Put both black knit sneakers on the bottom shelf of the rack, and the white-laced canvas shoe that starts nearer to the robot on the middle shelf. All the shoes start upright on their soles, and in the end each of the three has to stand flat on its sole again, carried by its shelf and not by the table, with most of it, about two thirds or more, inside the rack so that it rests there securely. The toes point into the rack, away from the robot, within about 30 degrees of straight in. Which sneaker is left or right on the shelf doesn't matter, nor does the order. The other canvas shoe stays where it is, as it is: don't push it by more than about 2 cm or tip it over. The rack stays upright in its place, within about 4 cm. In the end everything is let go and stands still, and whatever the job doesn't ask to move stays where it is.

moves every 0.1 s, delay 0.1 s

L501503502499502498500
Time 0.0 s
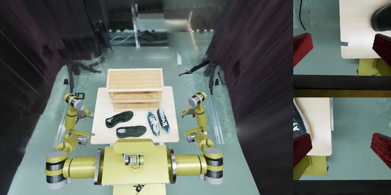C561 R592809377498600498600502507084e606779334 L381808371501600500600499500085e369779326

L504506504499505497500
L506510506498509494500
L509515509498513490500
L511518508500516487500e479501490
L512520507502519486500e478503486
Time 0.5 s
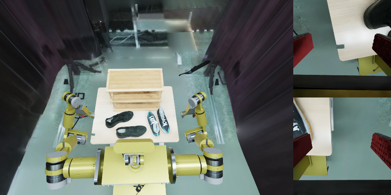C561 R592809377498600498600502507084e606779334 L384813374514599497598486483084e365779324

L511521505506519485500
L513519503509519484500
L513518500510517485500
L514518500512516485500
L514518499514515485500
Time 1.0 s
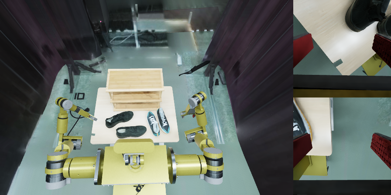C561 R592809377498600498600502507084e606779334 L391823376541591504578467446084e357785312

L515518498515514486500
L515517496517512486500
L516516496518510486500
L516517495518509487500
L516516494519508488500
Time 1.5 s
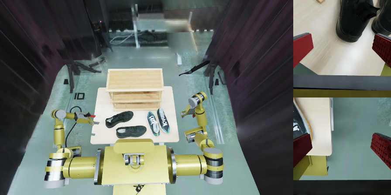C561 R592809377498600498600502507084e606779334 L398831376565574519553474419084e358794292

L515514493518506490500
L515513494517505491500
L513511494514504493500
L511509495511502494500
L508506497508501496500e513504490
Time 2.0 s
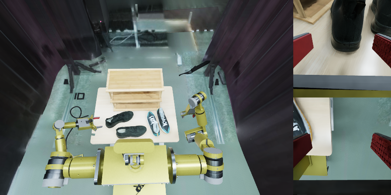C561 R592809377498600498600502507084e606779334 L405837374578554532541495409084e364799277

L506504498505501498500
L504502500
L502501500
hold
hold
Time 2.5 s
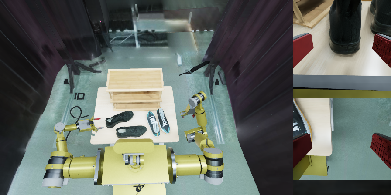C561 R592809377498600498600502507084e606779334 L407838373580549535540500408084e368800275

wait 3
L506502501
L510503503
L521506507
L530510510
L536512512
L538513514
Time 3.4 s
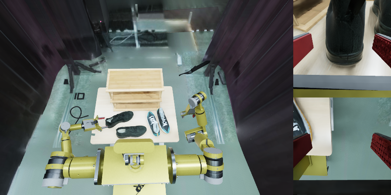C561 R592809377498600498600502507084e606779334 L417842376580549535540500408084e373802276

L531510512
L523507508
L514504505
L507501502
L503501501500501500460
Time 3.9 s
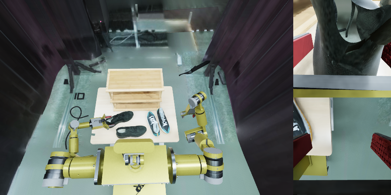C561 R592809377498600498600502507084e606779334 L429847382580549535540500408084e380803279

L501500500500501499460
L500500500500500500460
L500500500500500500460
L500500500500500500460
L500500501500500500460
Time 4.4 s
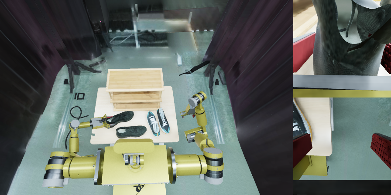C561 R592809377498600498600502507084e606779334 L430847382580548535540500408072e381803280

hold
hold
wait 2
L499496499
L499491499501500499490
L504485504501498498490
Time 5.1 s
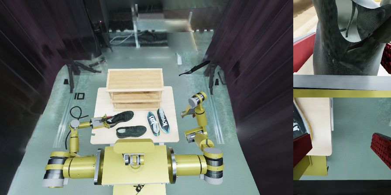C561 R592809377498600498600502507084e606779334 L430846382581548535540500408072e381803280

L509481508500497498490
L509485508500497499490
L508492507500497500490
L505497504
hold
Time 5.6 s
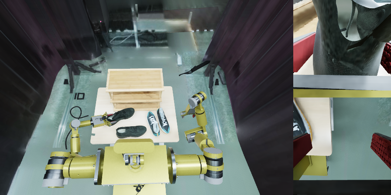C561 R592809377498600498600502507084e606779334 L432839385580547539544500410072e384803280

hold
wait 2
L505498504500499500490
L510496509500497500490
L519495516500493500490
L526494523500490501490
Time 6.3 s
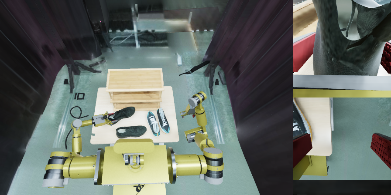C561 R592809377498600498600502507084e606779334 L435838389578547542548500412072e388803280

L531494525500488501490e524501492
L535494526500486500490e524500489
L534497521500488500490
L531496519500489499490
L528496516500489499490e528496492
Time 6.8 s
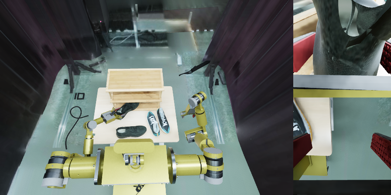C561 R592809377498600498600502507084e606779334 L451836403565548559567500426072e404803276

L528496515500489499490e521496491
L526498512500491500490
L523499511500491501490
L522498511500491501490e499502498
L523499509500492500490e496502501
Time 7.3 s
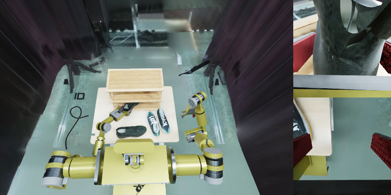C561 R592809377498600498600502507084e606779334 L464835412552548571581499442072e415801274

L521501508501492501490
L521501508501492501490
L520502508500491500490e499501508
L520502508501491501490e497501511
L519504507501491502490
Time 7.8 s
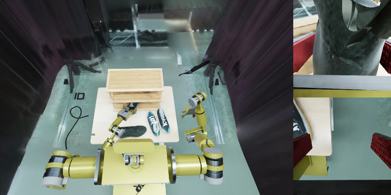C561 R592809377498600498600502507084e606779334 L474836417538548579591498458072e416801276

L518506507501489501490
L518509508502489501490e498498524
L519513507502489501490e498496533
L513513507501493502490
L508517505499497502490
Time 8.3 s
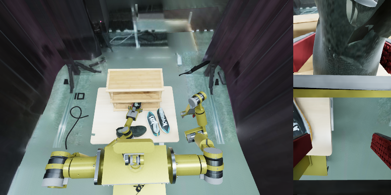C561 R592809377498600498600502507084e606779334 L483841421520547586597499477072e416799286

L503512504e494497519
L501504503499501501490e488500518
hold
hold
hold
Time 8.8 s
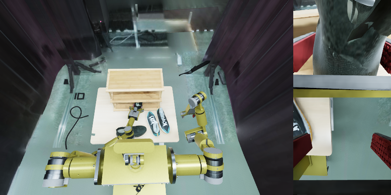C561 R592809377498600498600502507084e606779334 L485844422519548585598499479072e414798293

hold
L500501500500500500514
L500500500500500500512
L500500500500500500511
L500501500500500500507
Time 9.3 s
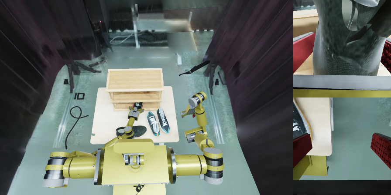C561 R592809377498600498600502507084e606779334 L485844422519548585598499479078e414798293

hold
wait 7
L499498495
L497497489
L495495479e482507494
L493494470e477509490
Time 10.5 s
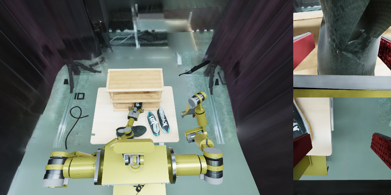C561 R592809377498600498600502507084e606779334 L484842420519548586598499479081e412799290

L491490461
L488487454501501498500
L485485458502507494500
L482480464504512491500
L478479471505517491500
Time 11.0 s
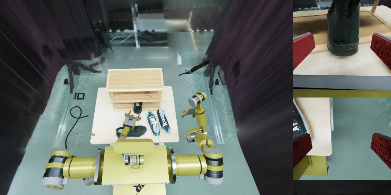C561 R592809377498600498600502507084e606779334 L478834399527544586596495472081e394804277

L477482475506520492500e423493483
L476484477505520494500e426485490
L477486478503520494500
L476490475502521496500
L473493475502520498500
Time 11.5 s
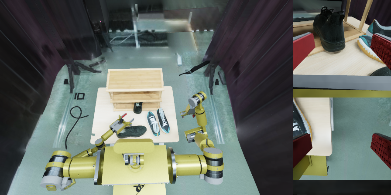C561 R592809377498600498600502507084e606779334 L468825384563530571577485438081e355798271

L471493472500519499500
L470495469499519500500
L468496468499519502500
L465497465498519503500
L462503465499519506500
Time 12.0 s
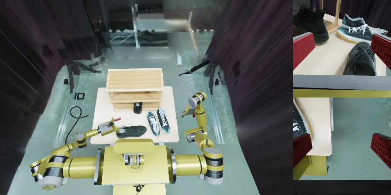C561 R592809377498600498600502507084e606779334 L454820366586529542548483414081e326777277

L460510465500518509500
L465521473503515511500
L469532482506512512500
L479531493506508509500
L489527497505506506500
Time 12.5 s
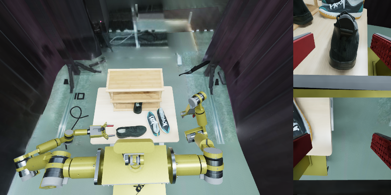C561 R592809377498600498600502507084e606779334 L437830352588543519525493403081e315759283

L493520498504504505500
L495513499503502503500
L498506500
hold
hold
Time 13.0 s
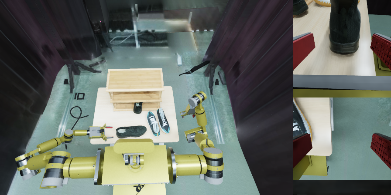C561 R592809377498600498600502507084e606779334 L433838351586548517519500402081e315760284

hold
L505502500
L510504500
L521507500500499501500
L530509501
L536511504
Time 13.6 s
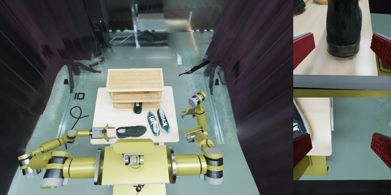C561 R592809377498600498600502507084e606779334 L440841351585549517520500402081e318763287

L540511507
L533509507
L524506504
L515504502e511514499
L508502501e508512494
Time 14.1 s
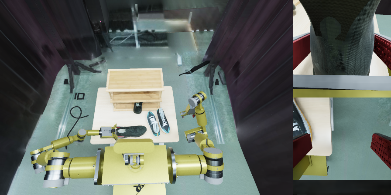C561 R592809377498600498600502507084e606779334 L456846354585549518520500402081e326772294

L503500503500499500460
L501500501500499500460
L500500499500500500460
L500500500500500500460
L500500500500500500460
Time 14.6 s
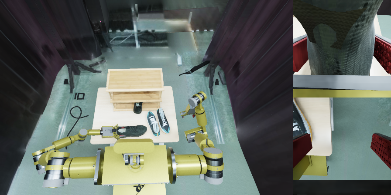C561 R592809377498600498600502507084e606779334 L457846355585549518521500402071e328774293

L500500500500500500460
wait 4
L501494500500500499490
L501488499501500498490
L490483505501496498490
L479481511500492498490
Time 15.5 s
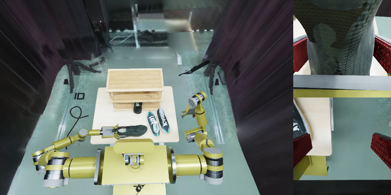C561 R592809377498600498600502507084e606779334 L457843355586547519522500402071e327774291

L465487519500487499490e483490472
L456496523499483501490
L459499522499483502490
L466500520499485502490
L477501515499490501490
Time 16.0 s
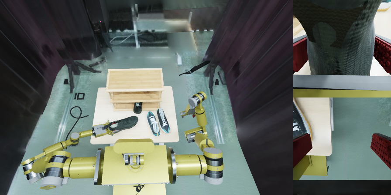C561 R592809377498600498600502507084e606779334 L438838366578547541547500412071e320769279

L486501509499494500490
L494500504500497500490
hold
hold
hold
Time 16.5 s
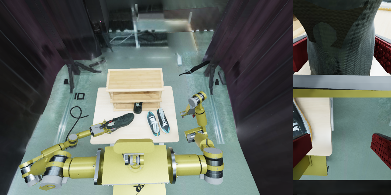C561 R592809377498600498600502507084e606779334 L433838369574548547554500416071e319768275

hold
L496500505500497500490
L492501509499494501490
L488501518500489500490
L486501525501485500490
L497501533501482499490
L508502539502481497490
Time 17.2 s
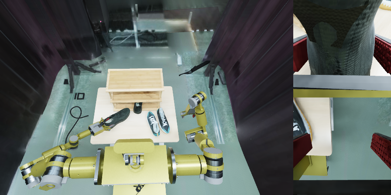C561 R592809377498600498600502507084e606779334 L426839379562549561570501429071e322771274

L520500538502482497490
L526499538501482498490
L532497537501483498490
L533496536501484498490e563542513
L533494537500484498490
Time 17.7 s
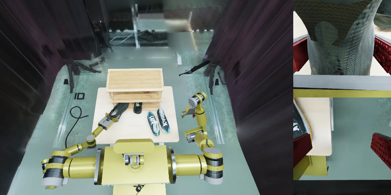C561 R592809377498600498600502507084e606779334 L435841400538546580590500457070e342789283

L532494538499483499490
L527498537499485500490
L520503537499487500490e572513511
L509510524498492500490e548508502
L504513511497496499490
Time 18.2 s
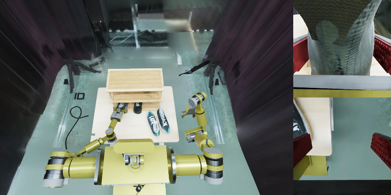C561 R592809377498600498600502507084e606779334 L448841419515547587599499483070e376802291

L501509504
L500504502
L500503501
hold
hold
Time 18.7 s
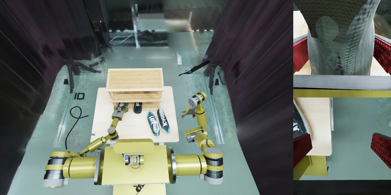C561 R592809377498600498600502507084e606779334 L448844422513548587599500485070e381802292

hold
hold
L500500500499501501514
L500500500499500501513
L500500500500500500512
L500500499500500500507
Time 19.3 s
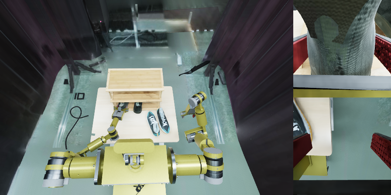C561 R592809377498600498600502507084e606779334 L447844422513549586599500485078e381802293

hold
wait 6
R499504501500502498500 L500499496
R499507502500503496500 L499498492
R498514504500505493500 L497496483
R497520505501508490500e502504497 L495494475
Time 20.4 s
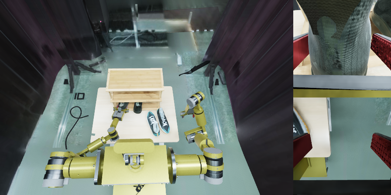C561 R592811378503600498600497503084e606780333 L448843419513549586599499485081e381802290

R496523503503509487500e500507494 L494493467e495506466
R496526503505510484500 L493491461e495506458
R494525500508509484500 L494491460
R494523497509508484500 L493492462
R494520494511507485500 L495494469
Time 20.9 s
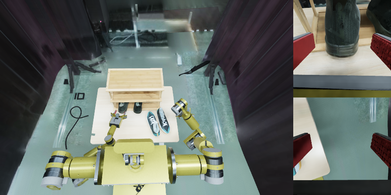C561 R590824380530595506594472481084e603785329 L444838401513549586599499486081e378805274

R493519492513505486500 L496496474e500500469
R492517489514503488500 L497497483e504500473
R493514487515502489500 L497501488
R493513483516500490500 L499500495
R492511481518499491500e494522457
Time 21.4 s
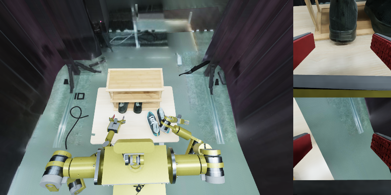C561 R586832375551581529584460463084e599794316 L443836391513550586599500485081e377804263

R490509478518497493500e492525443 Le506500491
R489509474517495494500 Le508500490
R483509472517491495500
R479509467517488497500e496510399
R472509466515485499500e507497404
